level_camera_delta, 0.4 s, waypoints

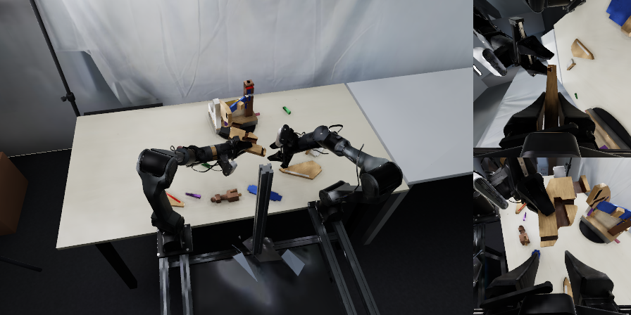R 135 949 790, -71 66 24, 22 -12 97, 46. L 42 933 804, 90 19 39, -27 94 18, 18. Camera 1146, 0 78 63, 100 0 0

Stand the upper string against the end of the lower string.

R512485507467532513501 L448441611492446489486
